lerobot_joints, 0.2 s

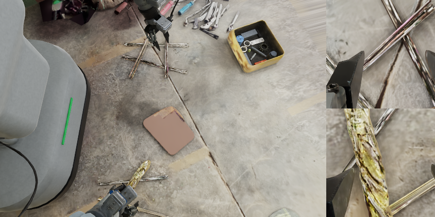R joints -76 33 -8 107 26 -38 -10, 256 -220 103, 23 27 -93, 75 -66 -1, 66. L joints 82 -27 -13 -96 -31 31 22, 330 366 126, 32 -25 -92, -61 -79 0, 51. Camera 366 -182 979, -2 31 -95, 100 7 0
{"right_j1.pos": -75.7, "right_j2.pos": 32.8, "right_j3.pos": -7.7, "right_j4.pos": 107.4, "right_j5.pos": 26.0, "right_j6.pos": -37.8, "right_j7.pos": -9.9, "right_grip.pos": 65, "left_j1.pos": 82.4, "left_j2.pos": -26.7, "left_j3.pos": -13.1, "left_j4.pos": -95.9, "left_j5.pos": -31.5, "left_j6.pos": 30.5, "left_j7.pos": 22.0, "left_grip.pos": 50}

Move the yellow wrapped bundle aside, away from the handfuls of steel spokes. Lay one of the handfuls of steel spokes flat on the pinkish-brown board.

{"right_j1.pos": -73.0, "right_j2.pos": 32.1, "right_j3.pos": -12.4, "right_j4.pos": 106.7, "right_j5.pos": 25.1, "right_j6.pos": -38.4, "right_j7.pos": -9.3, "right_grip.pos": 65, "left_j1.pos": 81.9, "left_j2.pos": -25.6, "left_j3.pos": -11.4, "left_j4.pos": -94.9, "left_j5.pos": -30.1, "left_j6.pos": 29.8, "left_j7.pos": 23.6, "left_grip.pos": 50}
